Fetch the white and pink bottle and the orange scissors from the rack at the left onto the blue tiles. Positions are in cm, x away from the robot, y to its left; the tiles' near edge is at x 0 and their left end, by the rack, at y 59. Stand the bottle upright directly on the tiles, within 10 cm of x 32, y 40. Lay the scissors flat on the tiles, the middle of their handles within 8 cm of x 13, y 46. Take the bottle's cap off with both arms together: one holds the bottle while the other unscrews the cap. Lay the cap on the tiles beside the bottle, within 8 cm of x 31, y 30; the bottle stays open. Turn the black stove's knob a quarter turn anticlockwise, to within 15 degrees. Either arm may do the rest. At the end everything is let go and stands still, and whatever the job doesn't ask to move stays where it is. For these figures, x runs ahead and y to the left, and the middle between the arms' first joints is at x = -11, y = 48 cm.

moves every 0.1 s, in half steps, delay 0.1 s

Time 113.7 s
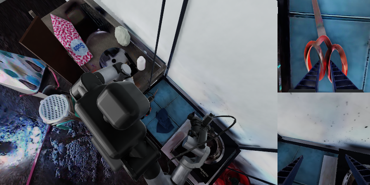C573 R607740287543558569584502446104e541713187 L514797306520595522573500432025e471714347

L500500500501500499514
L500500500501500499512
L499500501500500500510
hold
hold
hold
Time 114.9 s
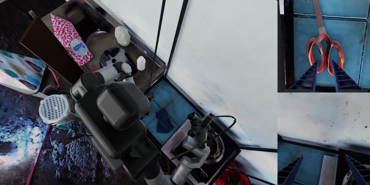C573 R607740287543558569584502446104e541713187 L512791305520595522574500432036e472712348

hold
hold
hold
L497500500499496501500e499502501
L494492500493488501500e490502507
L493482499484478504500e479504516
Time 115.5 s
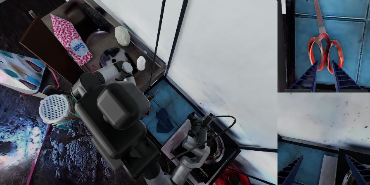C573 R607740287543558569584502446104e541713187 L512789305519596521576499435036e472711350

L490472499477466506500e469504523
L493462501472458506500e460504528
L492450506469452506500e451504533
L493440513466448506500e444502534
L493432521465446504500e435500537
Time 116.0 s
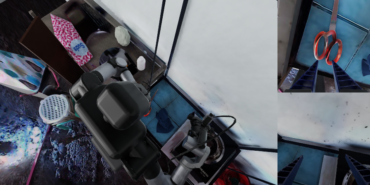C573 R607740287543558569584502446104e541713187 L509779306509600501595492469036e462711357

L494424534466444503500e429496537
L493418541469446500500e425492536
L490416550472450497500e422488533
L485416552475454497500e422486527
L478418554480458497500e427482523
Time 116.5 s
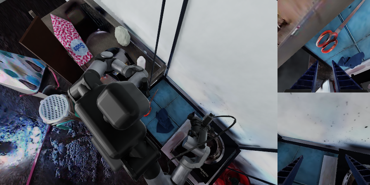C573 R607740287543558569584502446104e541713187 L506758316512597478598492518036e444708365

L475424551484462496500e431480519
L473434547489468497500e436478516
L472444540492474497500e446478511
L475454531494480497500e455482509
L480466523496486499500e467486504
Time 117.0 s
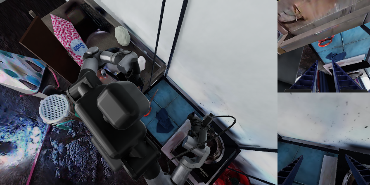C573 R607740287543558569584502446104e541713187 L499742327521594473590493544036e430704369

L489480514499492499500e483492503
L494492506e493496501
hold
hold
hold
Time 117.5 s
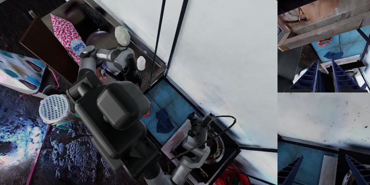C573 R607740287543558569584502446104e541713187 L498739329523594473588492547036e426702370

hold
L503500506e501500501
L513500524499494501500e503498500
L527498549497488500500e504496501
L537496573497484500500e504494504
L541496592496480499500e504494504
L539496609494476497500e504492504
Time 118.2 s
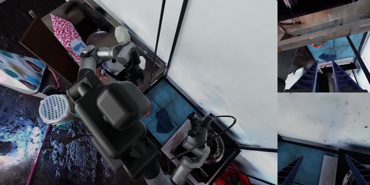C573 R607740287543558569584502446104e541713187 L504739342525593473583494555036e427701370

L534496622494474497500e504492504
L526496627493472496500e506490506
L516498626492472497500e506490506
L506502624490472496500e506490506
L498502616490474496500e506490506
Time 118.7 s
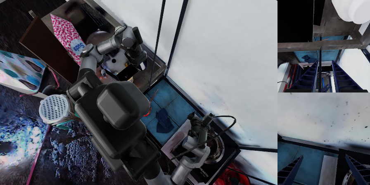C573 R607740287543558569584502446104e541713187 L510738373534590473568496573036e428699372

L489504602490476496500e506490506
L485504586490480496500e504492504
L485506569492482497500e504494504
L487506550494486497500e503494503
L492504528497494497500e501498501
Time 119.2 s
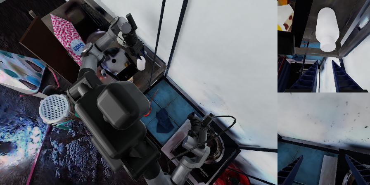C573 R607740287543558569584502446104e541713187 L506740393541587473555500583036e429697372

L496500513e501498501
hold
hold
hold
hold
L500508500500500500526
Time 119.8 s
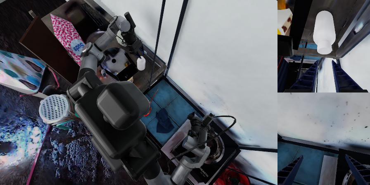C573 R607740287543558569584502446104e541713187 L506740395542587473554500584036e428697373

L500516500500500500526
L499520501499498501515
L500520500e489490503
L500518500e486486506
L494518503
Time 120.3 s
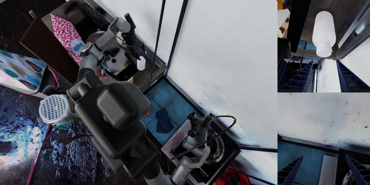C573 R607740287543558569584502446104e541713187 L506743395543586473554500584061e428697373

L497516500
L497514500
L499514499
L500514500
L500512500e494492503
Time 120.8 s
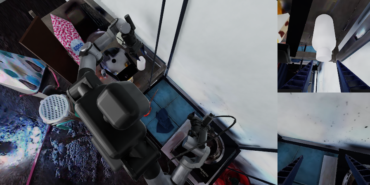C573 R607740287543558569584502446104e541713187 L505746395542587473554500584061e427696373

L500510500e492490503
L497508503
L500508500
L500508500
L500510500
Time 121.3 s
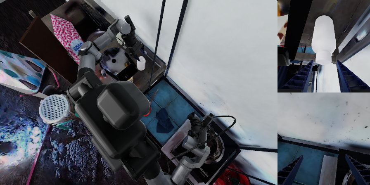C573 R607740287543558569584502446104e541713187 L505747396542587473554500584061e426695373

L499512499
L499512499
L499512499
L500510500
L500510500
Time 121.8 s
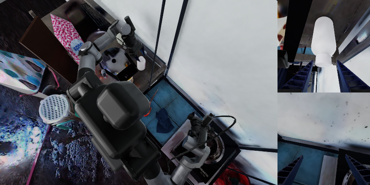C573 R607740287543558569584502446104e541713187 L505749396542587473554500584061e426696373

L501508499
L500504497
L500504497e496494501
hold
hold
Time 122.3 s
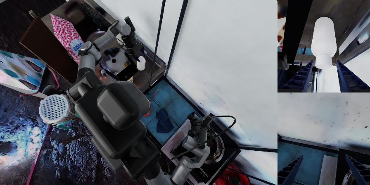C573 R607740287543558569584502446104e541713187 L505750395542587473554500584061e426696373

hold
hold
hold
L500500500500500500460
L500500500500500500460
L500500500500500500460
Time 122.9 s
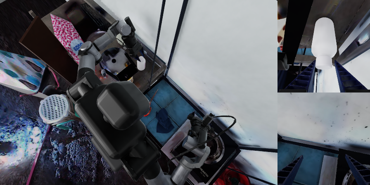C573 R607740287543558569584502446104e541713187 L505750396542587473554500584043e426696373

L499500501500500500463
L499500501500500500463
L500500500500500500463
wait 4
L504492499503506497490e501496501
L516470487508518494490e504486507
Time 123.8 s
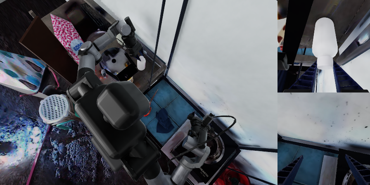C573 R607740287543558569584502446104e541713187 L505750395542587473555499583037e426694374

L528440469516536490490e509472511
L537416449524556484490e511456517
L534404432530568484490e511444517
L521400414534580486490e511434517
L504402400537590486490e507426516
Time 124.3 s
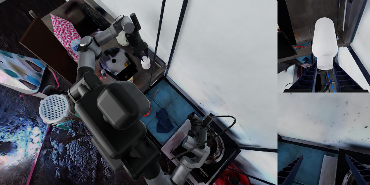C573 R607740287543558569584502446104e541713187 L512729381538588471587476542037e427683376

L481412394537594489490e501422510
L454426393534596494490e497420506
L430442397533594498490e492420500
L413458408528592503490e484424496
L401470418524588507490e482428490
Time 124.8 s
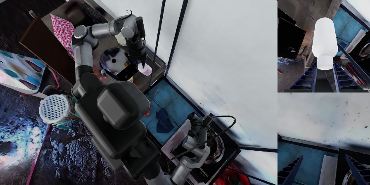C573 R607740287543558569584502446104e541713187 L501713357520594472588470462037e427665378

L395480432518578510490e477436489
L395488447514570511490e474448486
L402494459511558511490e474458486
L418496469509546511490e479466487
L436496479504534510490e484476490
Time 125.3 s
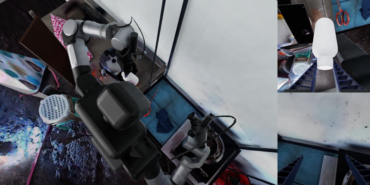C573 R607740287543558569584502446104e541713187 L474709341494598480545485412037e421651375

L463498489503520506490e491488494
L486500497501508501490e496496499
hold
hold
hold
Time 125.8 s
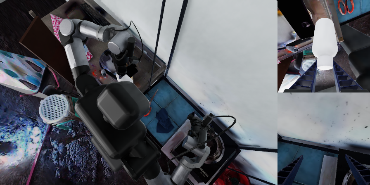C573 R607740287543558569584502446104e541713187 L469708339490598482538487408037e421649374

hold
L504502499500504500490e508502503
L517508497500518497490e525504506
L538516493500536494490e551506511
L555522487503552492490e575506510
L568526480504566490490e595504507
L576530474507576490490e609500498
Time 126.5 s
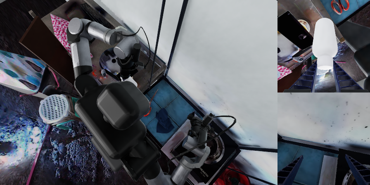C573 R607740287543558569584502446104e541713187 L477712338489598486507487401037e432650375

L581534470510582493490e619494485
L579536466514588494490e624488471
L576538466517590497490e621484457
L571538466521588501490e614482444
L564534470523582503490e603480436
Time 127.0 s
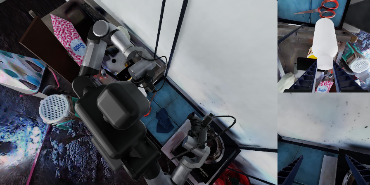C573 R607740287543558569584502446104e541713187 L499723329491599509427500431037e463648368

L555530476523574503490e585482438
L545524483523560503490e566486442
L532518487518544504490e548488452
L521510493511526503490e527492470
L510504499506510500490e508496489
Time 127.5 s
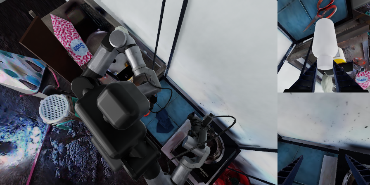C573 R607740287543558569584502446104e541713187 L509728324496596528403504474037e479645355

hold
hold
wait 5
L507504501499502499490e501504501
L528516503499510499490e508518500
L552532507501520499490e520536497
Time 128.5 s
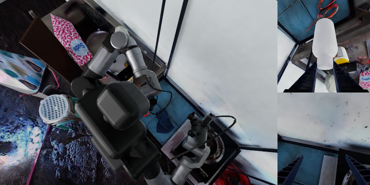C573 R607740287543558569584502446104e541713187 L512730325499596529402506479037e482647354

L572548510504528499490e530554493
L585560514507536499490e532566490
L591570517510540499490e531576486
L589576518511540500490e528582483
L581576518516540501490e524584479
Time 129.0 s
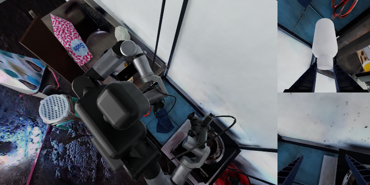C573 R607740287543558569584502446104e541713187 L533743328512593534401508511037e488660351

L571572520520538503490e520582474
L558566515518534504490e514574474
L544554515517528506490e508562477
L530540510514520503490e504548482
L514526506508512503490e503530489
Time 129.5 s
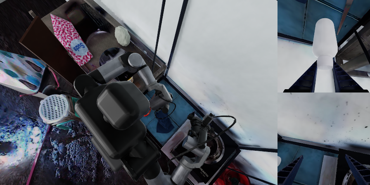C573 R607740287543558569584502446104e541713187 L551759331523587544411502545037e492678345

L504512504503504503490e501512496
L501504504
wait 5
L500502500
L500504500
L500506500
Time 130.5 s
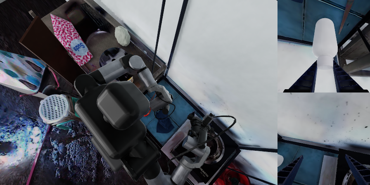C573 R607740287543558569584502446104e541713187 L551761332523587544411500546037e493680344

L500508500e510472490
L500508500e513466490
L503500506
L500504503
L500506500
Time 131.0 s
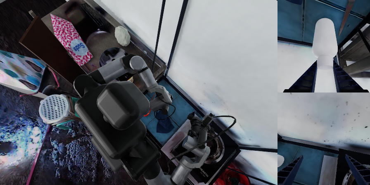C573 R607740287543558569584502446104e541713187 L551762332523587544411500547037e494677343

L500506500e506484491
L499504501e507478490
L503496503
hold
hold
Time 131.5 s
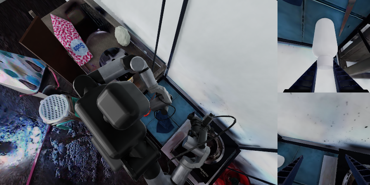C573 R607740287543558569584502446104e541713187 L551763332523587544411500547037e495675342

hold
L500500500501500499540
L500500500500500500540
L500500500500500500540
L500500500500500500538
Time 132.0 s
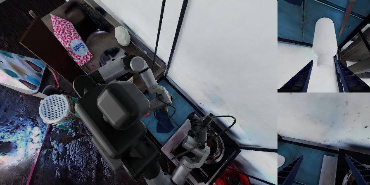C573 R607740287543558569584502446104e541713187 L551763332523587544411500546076e495675341

L500500500500500500523
L500500500500500500511
hold
hold
hold
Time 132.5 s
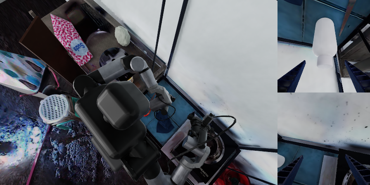C573 R607740287543558569584502446104e541713187 L551763332523586545411500546098e495676342

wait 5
L500504503503502500500e500504500
L501512513507506499500e497512503
L500524520513510496500e496524504
L499534524517516491500e492534506
L496540518518522490500e490542507
L494542511520524491500e487546504
